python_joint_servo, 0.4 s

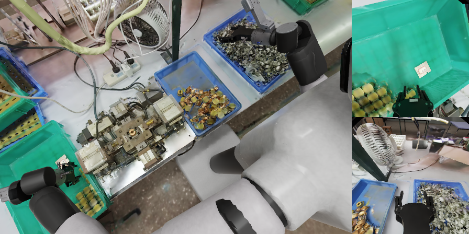R joints -9 14 3 -125 10 61 5, 466 -229 129, 80 10 -59, 14 -99 2, 70. L joints -4 66 7 -63 -144 35 60, 340 620 -8, 19 3 -98, 95 -27 17, 37. Camera 110 279 736, 26 -17 -95, -55 -83 0
right.servo_j([-0.154, 0.237, 0.055, -2.181, 0.171, 1.072, 0.092])
right.gripper.move(0.070)
left.servo_j([-0.061, 1.157, 0.123, -1.099, -2.514, 0.615, 1.039])
left.gripper.move(0.037)

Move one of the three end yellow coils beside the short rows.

left.servo_j([-0.026, 1.065, -0.006, -1.123, -2.423, 0.634, 1.091])
left.gripper.move(0.036)
